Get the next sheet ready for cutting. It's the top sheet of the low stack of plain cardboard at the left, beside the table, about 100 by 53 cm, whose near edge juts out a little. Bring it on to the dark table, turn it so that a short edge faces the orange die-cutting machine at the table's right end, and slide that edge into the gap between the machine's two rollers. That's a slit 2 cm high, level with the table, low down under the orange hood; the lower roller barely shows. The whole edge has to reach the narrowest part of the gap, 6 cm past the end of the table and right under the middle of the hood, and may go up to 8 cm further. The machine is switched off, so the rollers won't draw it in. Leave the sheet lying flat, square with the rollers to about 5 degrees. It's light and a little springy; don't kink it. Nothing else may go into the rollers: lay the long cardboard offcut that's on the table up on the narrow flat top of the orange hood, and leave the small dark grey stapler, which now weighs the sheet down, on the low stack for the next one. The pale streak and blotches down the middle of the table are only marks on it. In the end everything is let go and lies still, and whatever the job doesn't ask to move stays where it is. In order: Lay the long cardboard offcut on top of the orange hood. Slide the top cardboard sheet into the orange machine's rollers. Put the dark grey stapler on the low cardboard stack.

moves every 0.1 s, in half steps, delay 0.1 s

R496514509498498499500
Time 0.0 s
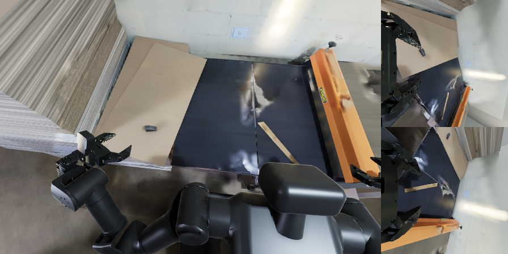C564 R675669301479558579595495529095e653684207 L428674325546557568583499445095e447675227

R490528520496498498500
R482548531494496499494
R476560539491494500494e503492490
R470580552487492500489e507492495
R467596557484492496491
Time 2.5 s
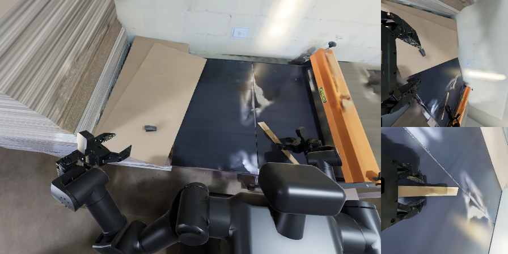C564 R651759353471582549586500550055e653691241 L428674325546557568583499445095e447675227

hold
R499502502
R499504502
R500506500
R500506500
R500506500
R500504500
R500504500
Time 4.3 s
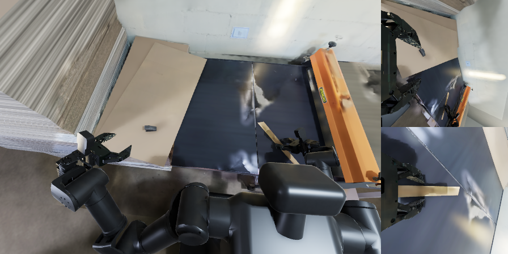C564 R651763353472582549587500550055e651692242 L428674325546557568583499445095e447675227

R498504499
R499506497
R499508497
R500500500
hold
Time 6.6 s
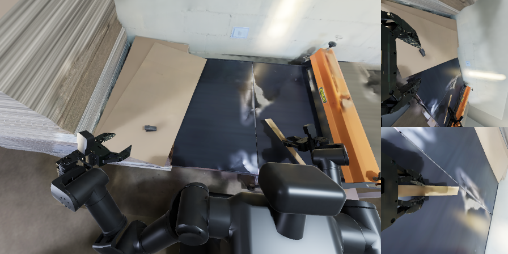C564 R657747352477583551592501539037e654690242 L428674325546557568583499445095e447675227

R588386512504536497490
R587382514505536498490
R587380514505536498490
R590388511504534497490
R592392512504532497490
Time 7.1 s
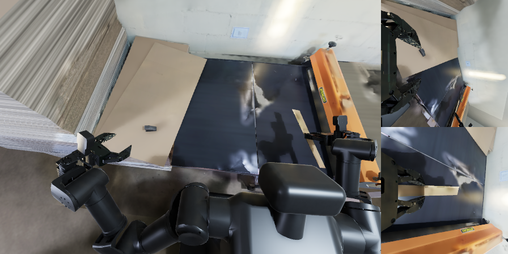C564 R682718352498583556600499505037e660684252 L428674325546557568583499445095e447675227

R596418505502530501490e481488578
R614420503502528501490e507468566
R621446504504518502490e521466544
R619476499503508499490
R611496493
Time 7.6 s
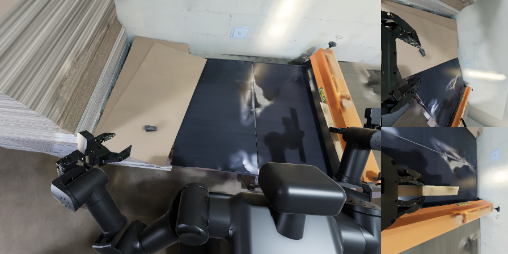C564 R705707352506583556600500490037e660680263 L428674325546557568583499445095e447675227

R611498493
R613498493
R613498493
R611496493
R609496492
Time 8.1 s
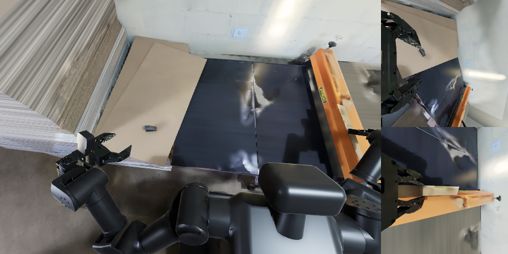C564 R732709351506583556599499490037e667671267 L428674325546557568583499445095e447675227

R588504494
R564512496
R531518500
R509520500
R501510503
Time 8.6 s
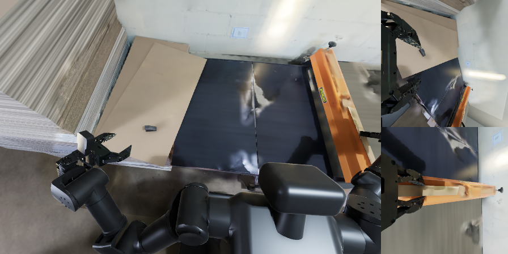C564 R748713349507583556599499489037e673660271 L428674325546557568583499445095e447675227

R499504502
hold
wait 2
R502500501
R502502501
R500502500
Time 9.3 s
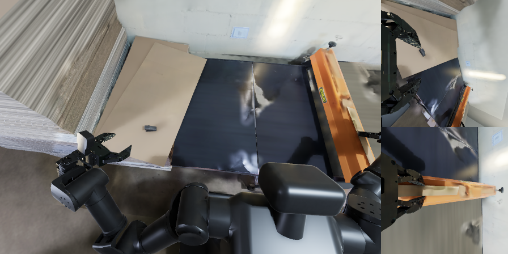C564 R748714349507583556599499489037e673660271 L428674325546557568583499445095e447675227

R499504502
R499504502
R500506500
R500506500
R500504500
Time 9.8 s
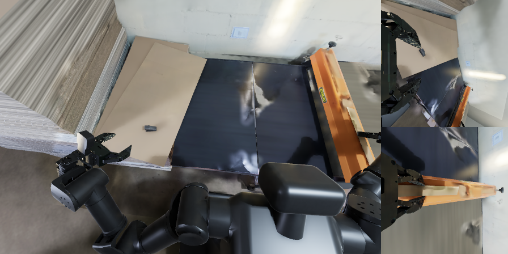C564 R748715349507582556599499489037e673660271 L428674325546557568583499445095e447675227

R500504500
R500506500
R500506500
R498508499
R498506499
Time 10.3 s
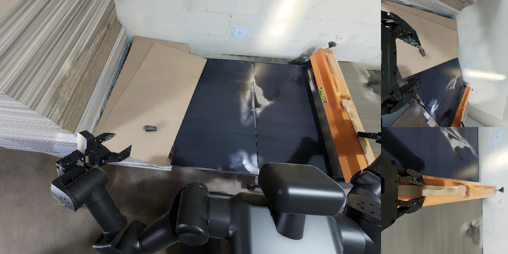C564 R748716350507582557599499489037e673660271 L428674325546557568583499445095e447675227

R499508497
R499510497
R500500500
hold
hold
hold
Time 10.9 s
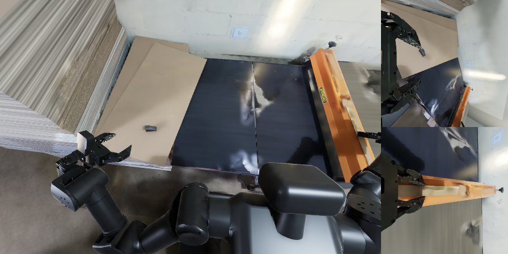C564 R748716350507582557599500489037e673660271 L428674325546557568583499445095e448676226

hold
L499510497503496495500
L501520494504494488500
R500502500500500500514 L502542487508486475492e539526470
R500502500500500500511 L499558484512480466492e556536463
R500498500500500500515 L495580470512474457486
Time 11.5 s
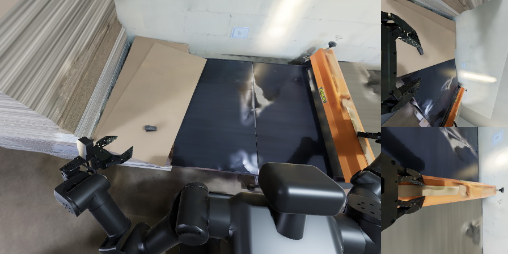C564 R748716350507582556599500489041e673660271 L428679324547547574586492450092e453680224

R502492501501500498509 L498584472515474452489
R502484501503500499507 L501584476516472450486
R501478498 L500582478518472451490e580540491
R496454491 L498582477518472451487e573530492
R490428484501498498500 L496590471513472451491
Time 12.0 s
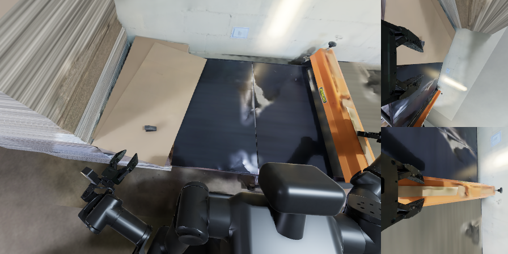C564 R747713349506582557599501489053e672662269 L427699317541516590586460468073e474692220

R454438466508488497500 L498586477515472452488
R417462447514480498500 L499582479515472452491
R399494430513476500500 L497584483512470450488
R394504425513476500500 L496584485511468452491e516482450
R394502425513478500500e459568388 L502592483506470452489
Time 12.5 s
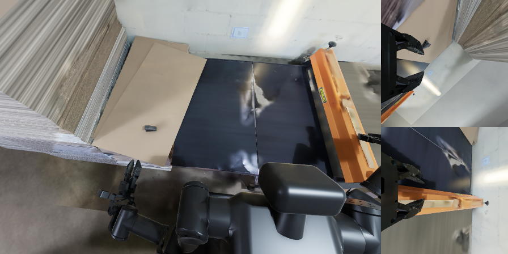C564 R729700339497575566600501504054e669675254 L426719312517489598568429480057e488697221

R393500427513478500500e458552387 L510610476498474450493
R409500430510480498500 L511600487498472450491
R418500441510482498500 L510598494495472451494
R442500460509488500500 L513596495495474453492
R462500472506492501500e489500441 L511592496495472453495
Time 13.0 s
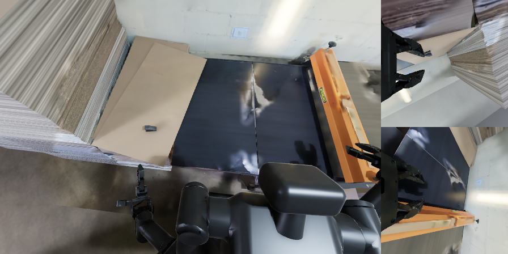C564 R705699325484567572597500522054e658687233 L425742310483487598535406493045e490693213

R485500486e510486449 L512586499495474455493
R503502486 L513578500495476460495
R503500495 L511554501498484472500
L513536502498492481500
Re510490485 L504518500500496491500e492498498
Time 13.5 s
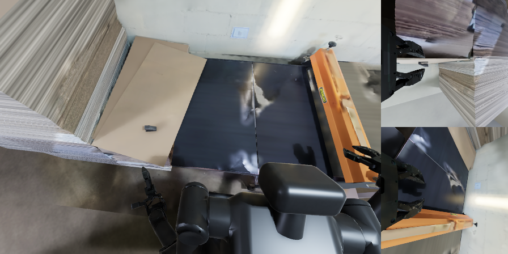C564 R702699322481566573597500525054e658687225 L426760309459500591501400500037e491693213

Re510490485 L505506503e493496496
R503500495
hold
hold
hold
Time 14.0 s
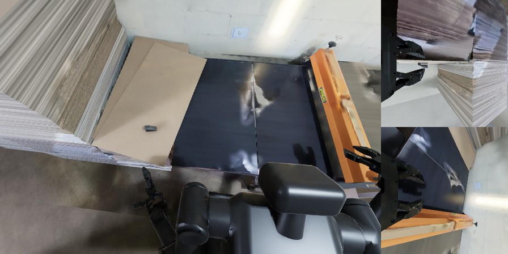C564 R702699322481566573597500525054e658686224 L426761310459499591500400499037e490693213

hold
hold
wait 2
L497500510
L496500521
L493502541
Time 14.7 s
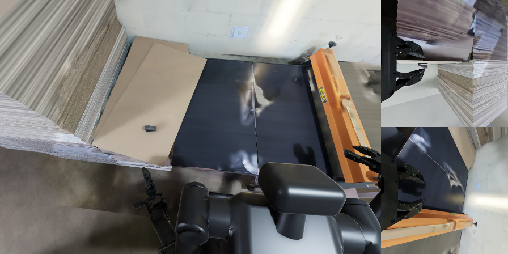C564 R702699322481566573597500525054e659686224 L426761311459500591500400500037e489694214

L489502557e470506525
L489498557500500500494e464502522
L499500551498502499494
L498502544500502500494
L492496543
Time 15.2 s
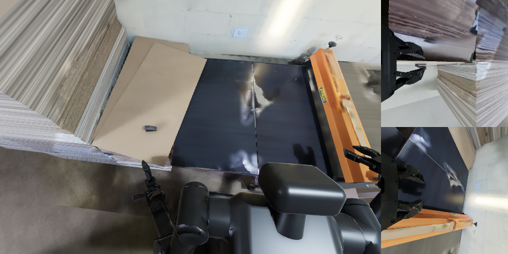C564 R702699322481566573597500525054e659686224 L423762322459501591500400501032e484695219

L490496538e472500520
L494498530e472498515
L504502520
L504502506
hold
